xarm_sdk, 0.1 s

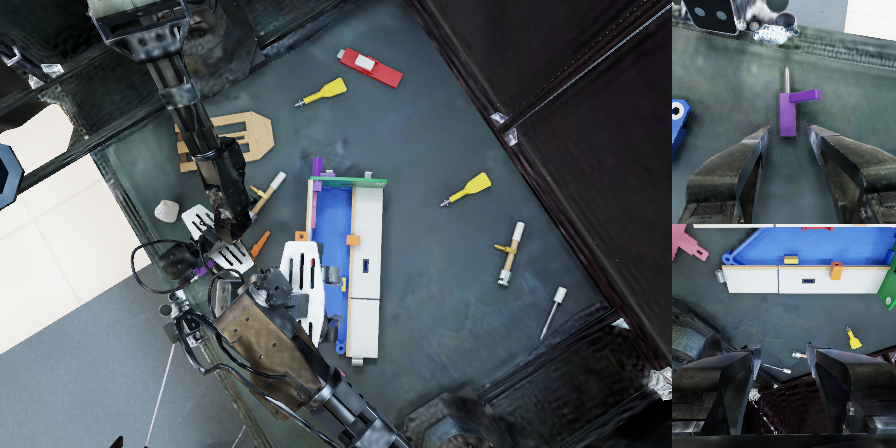R -34 -97 267, 30 -22 -93, 56 83 -1, 39. L -215 80 32, -58 -11 -81, -20 98 1, 29. Camera -4 -55 863, 5 8 -100, 85 -52 0
right.set_servo_cartesian([-33.5, -96.8, 267.0, -179.4, 21.8, 146.1])
right.set_gripper_position(512)
left.set_servo_cartesian([-215.3, 79.9, 32.5, 179.5, -36.0, -168.3])
left.set_gripper_position(386)

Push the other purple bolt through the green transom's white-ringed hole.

right.set_servo_cartesian([-33.6, -96.5, 267.2, -179.5, 21.8, 146.1])
right.set_gripper_position(526)
left.set_servo_cartesian([-219.2, 78.9, 22.8, 179.7, -36.0, -168.7])
left.set_gripper_position(389)
